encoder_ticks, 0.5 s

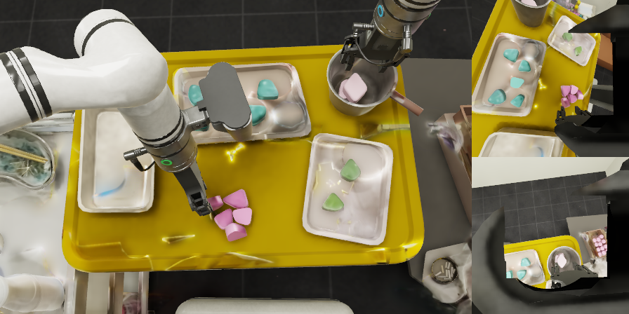R joints 82 92 -117 -29 -109 -87 208, 478 -161 105, 10 1 -99, -8 -100 -2, 44. L joints -76 -81 152 72 73 74 -160, 282 95 52, -23 -12 -97, -92 -29 26, 34. Camera 164 4 700, 27 6 -96, 0 -100 -6
2981,3093,712,1718,804,1060,4410,44,1181,1122,3776,2870,2873,2889,233,34

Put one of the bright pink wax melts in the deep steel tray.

2981,3093,712,1718,804,1060,4410,44,1201,1092,3792,2866,2900,2858,228,29
